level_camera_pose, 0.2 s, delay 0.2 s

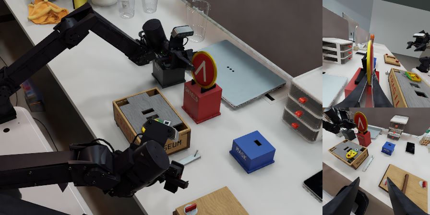R 10 690 606, 45 53 72, 85 0 -52, 60. L 98 736 1024, 58 -8 -81, -80 -20 -56, 8. Camera 890, 0 66 75, 100 0 0
R503673402545553572585500448060 L524684506558492419420480444008

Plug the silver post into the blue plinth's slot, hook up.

R502673402545553572585500448060 L524684506558492419420480444027
